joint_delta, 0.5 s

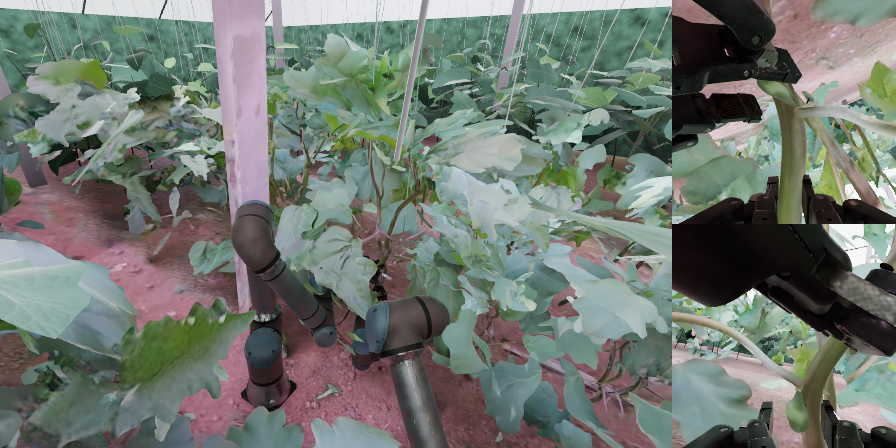R joints 141 -38 96 -243 -116 168, 475 237 239, 91 41 9, 39 -90 17, 42. L joints 41 -90 149 -227 -57 18, 498 217 321, 95 -28 -17, 32 86 40, 21. Camera -542 -281 1079, 74 50 -45, 56 -83 0

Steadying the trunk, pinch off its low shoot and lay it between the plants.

R497503492505503501501 L498501501500498500479
